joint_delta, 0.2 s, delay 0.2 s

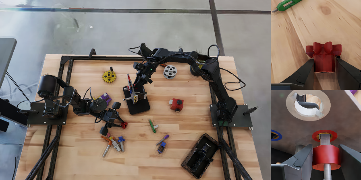R joints -35 133 96 -35 -62 -20, 146 21 87, -65 62 -44, 69 23 -68, 26. L joints 0 109 19 59 17 18, -52 93 16, -29 -82 -50, -91 40 -12, 21. Camera -300 14 1030, 41 1 -91, 1 -100 0

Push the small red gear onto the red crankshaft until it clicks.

R500500500500500500474 L500478501477500500479
